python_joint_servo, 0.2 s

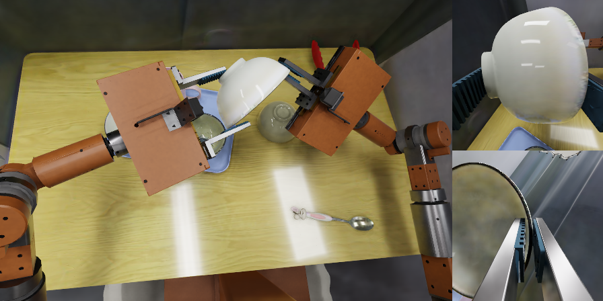R joints -94 106 -95 101 98 -67 51, 434 -25 302, 30 85 44, 66 -52 55, 7. L joints -82 -94 111 -134 -51 65 60, 395 63 283, 40 -91 -11, -89 -36 -27, 78. Camera 207 105 629, 30 -9 -95, -8 -99 7
right.servo_j([-1.636, 1.856, -1.666, 1.769, 1.710, -1.166, 0.893])
right.gripper.move(0.007)
left.servo_j([-1.428, -1.647, 1.929, -2.336, -0.882, 1.136, 1.039])
left.gripper.move(0.078)

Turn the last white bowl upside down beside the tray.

right.servo_j([-1.599, 1.882, -1.605, 1.609, 1.855, -1.274, 0.686])
right.gripper.move(0.000)
left.servo_j([-1.449, -1.635, 1.973, -2.368, -0.793, 1.163, 1.074])
left.gripper.move(0.038)
